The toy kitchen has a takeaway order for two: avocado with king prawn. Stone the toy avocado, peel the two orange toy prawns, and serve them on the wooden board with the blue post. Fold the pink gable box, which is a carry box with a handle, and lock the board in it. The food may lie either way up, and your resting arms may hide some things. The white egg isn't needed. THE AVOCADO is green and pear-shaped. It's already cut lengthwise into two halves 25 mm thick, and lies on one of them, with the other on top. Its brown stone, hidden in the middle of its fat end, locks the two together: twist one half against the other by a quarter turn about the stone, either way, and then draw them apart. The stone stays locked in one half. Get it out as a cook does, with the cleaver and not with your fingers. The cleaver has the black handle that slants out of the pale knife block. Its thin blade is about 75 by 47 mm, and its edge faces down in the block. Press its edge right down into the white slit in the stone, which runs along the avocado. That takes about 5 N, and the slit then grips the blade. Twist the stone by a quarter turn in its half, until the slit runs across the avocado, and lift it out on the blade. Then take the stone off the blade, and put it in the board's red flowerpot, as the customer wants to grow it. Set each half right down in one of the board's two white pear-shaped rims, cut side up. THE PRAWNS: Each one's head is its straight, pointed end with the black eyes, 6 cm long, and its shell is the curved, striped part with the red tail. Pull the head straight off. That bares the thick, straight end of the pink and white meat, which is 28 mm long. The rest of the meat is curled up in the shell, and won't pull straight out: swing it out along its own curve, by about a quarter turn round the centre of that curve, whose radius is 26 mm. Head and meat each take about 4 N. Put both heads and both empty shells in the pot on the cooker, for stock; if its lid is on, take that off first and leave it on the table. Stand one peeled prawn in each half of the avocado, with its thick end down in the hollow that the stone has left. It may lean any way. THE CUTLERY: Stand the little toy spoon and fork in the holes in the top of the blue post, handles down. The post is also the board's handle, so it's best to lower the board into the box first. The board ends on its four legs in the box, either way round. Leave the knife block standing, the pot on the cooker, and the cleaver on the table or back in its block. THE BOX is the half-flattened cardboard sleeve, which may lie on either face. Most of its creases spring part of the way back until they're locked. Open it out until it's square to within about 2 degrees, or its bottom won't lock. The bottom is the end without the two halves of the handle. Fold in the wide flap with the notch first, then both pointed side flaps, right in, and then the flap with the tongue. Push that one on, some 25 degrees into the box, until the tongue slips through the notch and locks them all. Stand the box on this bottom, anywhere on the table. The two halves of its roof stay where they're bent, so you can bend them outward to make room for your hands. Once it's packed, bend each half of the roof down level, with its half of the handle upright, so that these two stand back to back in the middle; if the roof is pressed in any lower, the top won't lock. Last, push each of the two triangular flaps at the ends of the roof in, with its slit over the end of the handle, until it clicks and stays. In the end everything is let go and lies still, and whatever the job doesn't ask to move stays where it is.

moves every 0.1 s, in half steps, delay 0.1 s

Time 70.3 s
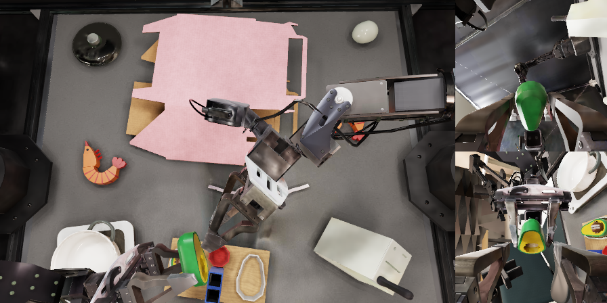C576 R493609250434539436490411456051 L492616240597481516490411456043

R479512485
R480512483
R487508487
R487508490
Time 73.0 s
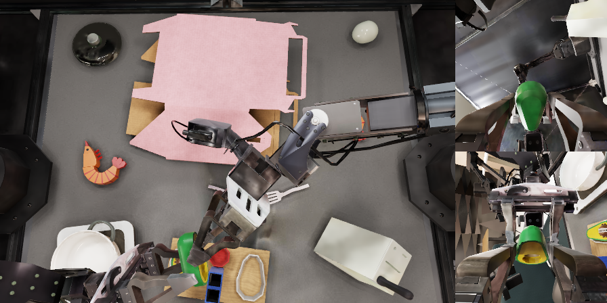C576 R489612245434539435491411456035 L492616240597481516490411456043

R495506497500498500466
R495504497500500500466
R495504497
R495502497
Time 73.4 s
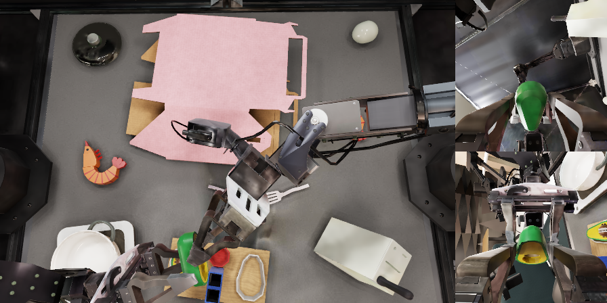C576 R489612245434538435491411456035 L492616240597481516490411456043

R495504497
R497504498
R495502497
R497504498
R497504498
R497504498
R495502497
R498502496
R496504495
R496504495
R495502497
R497504498
R497504498
R495502497
R495504497
R497504498
R496504495
R497504498
R497504498
R497504498 L502500501500500500514
R495502497 L500500500500500500509
R494502499 L500500500502500501508
R498502496
hold
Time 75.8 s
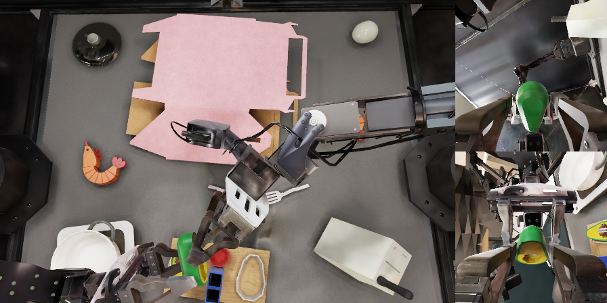C576 R488612245434539435490411456035 L492616240597482515490411456050

hold
hold
hold
R525500506497508501490 L469500504493498500500
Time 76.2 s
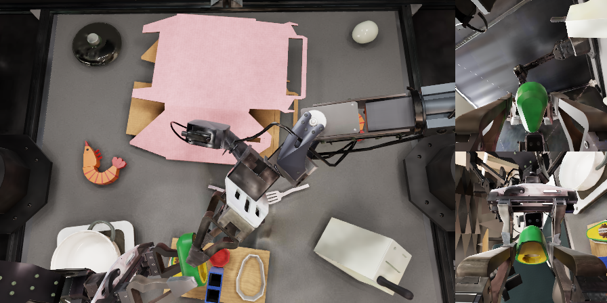C576 R489613245434538436490410457035 L491617240597482516491411456050

R552504515493518500490 L440504510486496503500
R561502519493518500490 L433506506485496502500
R564512507491526499490 L450506512475494506500
R567530494488536497490 L466506524467490508500
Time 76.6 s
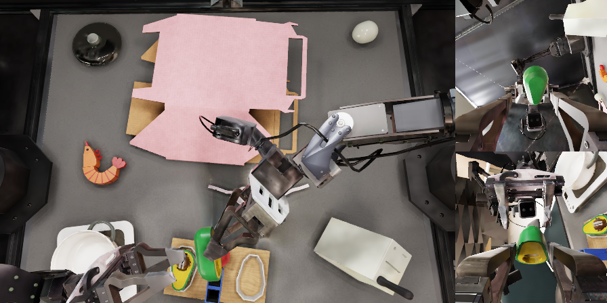C576 R496613247427536442487409461035 L483617241597485520493407464050

R566538484489542491490 L478502528459488510500
R563548485492542483490 L484500525456490510500
R555552487494538475490 L484500525456490510500
R550556488497536467490 L487502525456488510500
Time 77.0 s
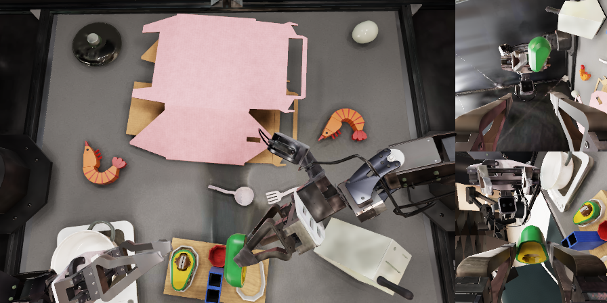C576 R507621244417540461469409471035 L480616248595499530502400490050

R540554489497534463490 L487500525457488509500
R532554487500532462490 L487498525457488509500
R526548488500528462490 L488498523457488509500
R519544488500526462490 L489500526456486510500
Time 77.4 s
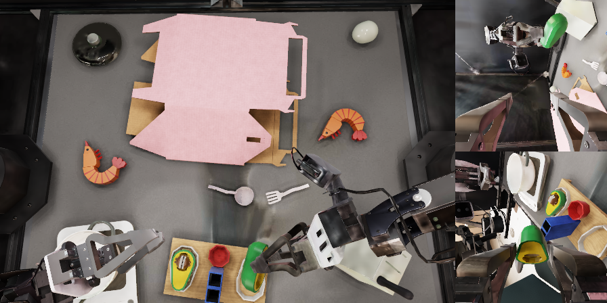C576 R512629242422558476446418480035 L477615252593513536508402516050

R514540490498522458490 L489500526456486510500
R509538489496520457490 L491500530457486509500
R505534492490518459490 L489500529457486509500
R503532492488516459490 L490502527456486510500
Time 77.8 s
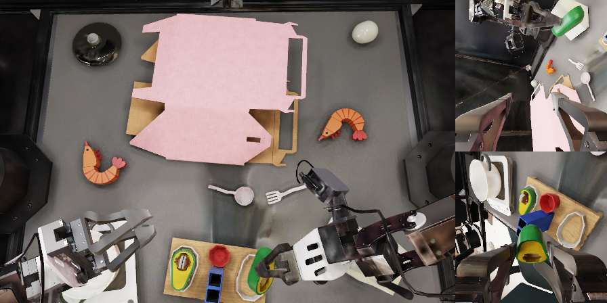C576 R514635239437575481425435489035 L474615257588528537512410541050

R500530493486514458490 L490500527458488511500
R498528496483514459490 L493500526459488510500
R494526499480512460490 L491502525459488510500
R491526499478512460490 L491502525459486510500
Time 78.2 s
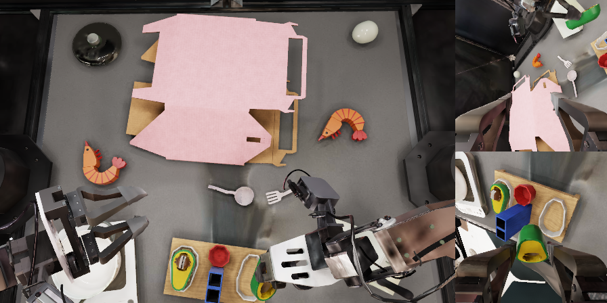C576 R515640237454586477412452498035 L472614261584541535513422561050

R487524499475510461490 L491500525459486510500
R487524499473508464490 L492500524458488511500
R485522498472506466490 L494500522458488511500
R482520498468506468490 L494500522458488511500
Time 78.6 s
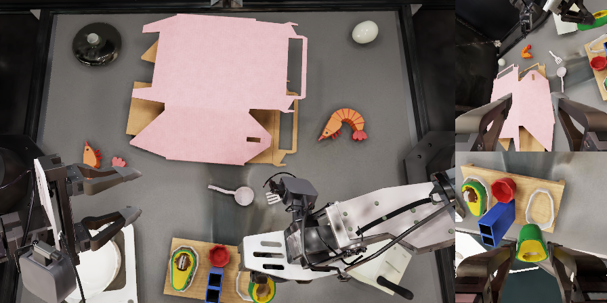C576 R513644235475589462403476506035 L470614267577557529511443582050

R479524499468506468490 L494498522459488510500
R479528499466506467490 L494500522459488510500
R486544500475504475490 L497498517463490507500
R492554505484504483490 L500500512471492505500
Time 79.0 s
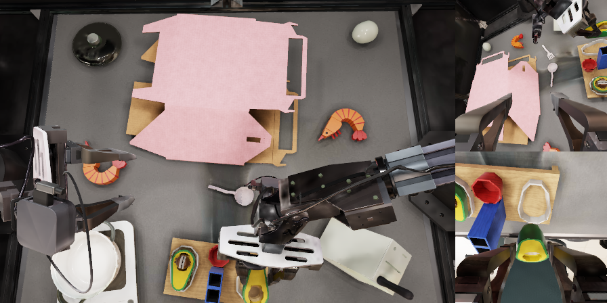C576 R511650234489584447401494510035 L467613272572567520508464593050

R497554505492504490490 L502500508476494504500
R500548504494504491490 L504498505482496503500
R503540507495504492490 L507496504486496503500
R504528512497506493490 L505496508481494505500
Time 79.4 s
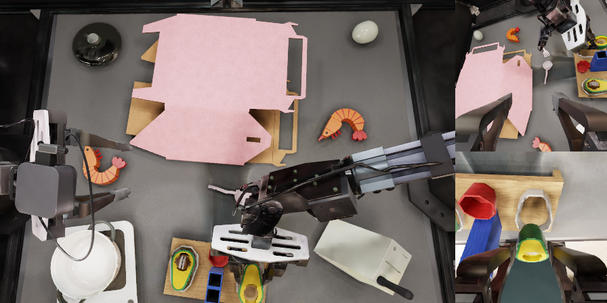C576 R510657232492582443400497510035 L467613273570570515506474596050

R507518511500504496490 L501498510475494506500
R505510510 L501498517474492505500
R505510510 L505498510482494503500
R505508510 L506498506485496502500
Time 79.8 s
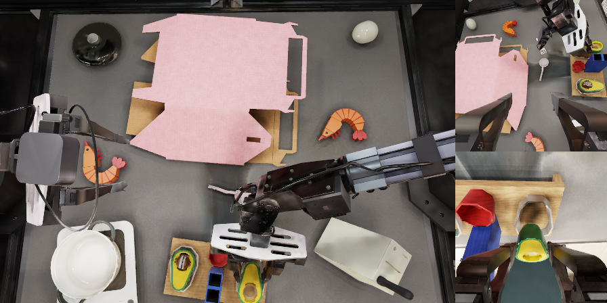C576 R510658233492582443401498510035 L465612276567574508502488599050

R505508510 L506496506482496503500
R505508510 L504494512479494503500
R505508510 L503498514479492503500
R504508512 L506498506487496502500
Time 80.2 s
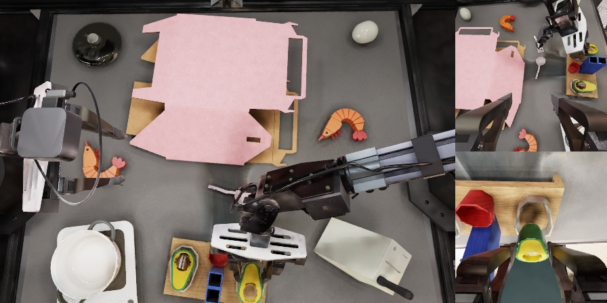C576 R510658233492582443401498510035 L464612278565576502499498600050

R506508509 L509496501493498500500
R506510509 L510498499
R505508510 L511500502
R505508510 L511500502
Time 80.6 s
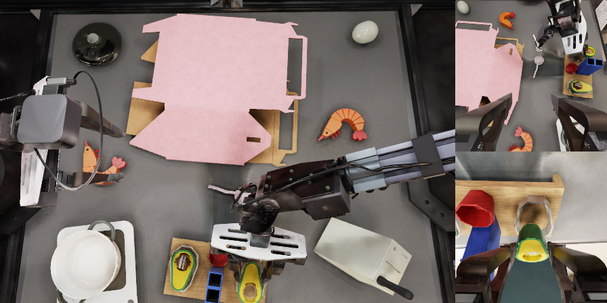C576 R510658233492582443401498510035 L464612278564576501498501600050

R505508510 L511500502
R505508510 L511498502
R505508510 L511498502
R504506509 L511500502
R504504505 L511500502
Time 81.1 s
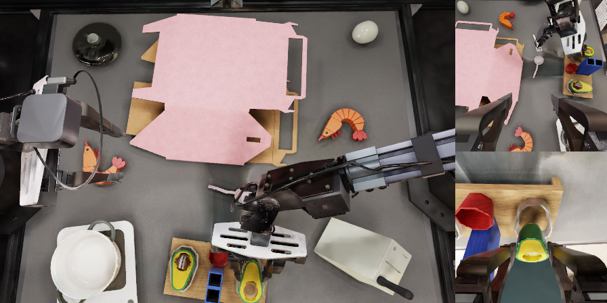C576 R510659234493582443401498511035 L464612278564576501498501600050

L511500502
L512498500
L512500500
L512498500
L511500502
L511498502
L511498502
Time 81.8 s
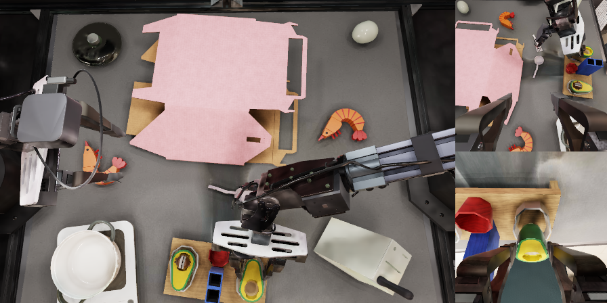C576 R511659234493582443401499511035 L464612278564576501498501600050

L512500500
L511500502
L512500500
L512500500
R498496499 L512500500
L512500500
R500506500497504498490 L512500500
R500514500493506496490 L512500500
R500512500495504497490 L511500502
R502518501 L512500500
R503522499 L512500500
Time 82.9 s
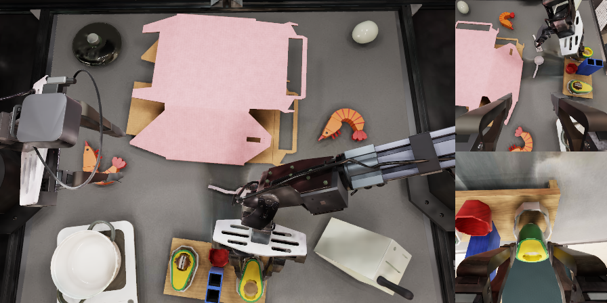C576 R511660234492581442401500514035 L464612278564576501498501600050

R501522503 L511502502
R503522499 L512500500
R502524501 L512500500
R502522501 L511500502
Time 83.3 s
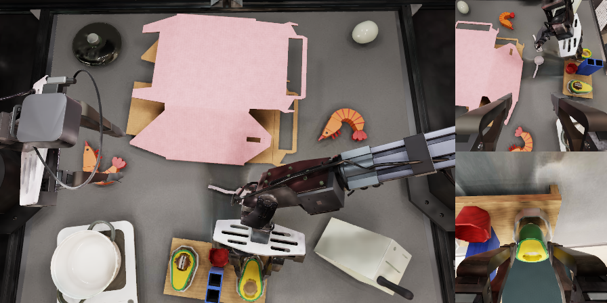C576 R510663234492581442401500514035 L464612278564576501498501600050

R502516501 L509502501
R502510501 L512500500
R502508501 L511500502
R502508501 L511500502
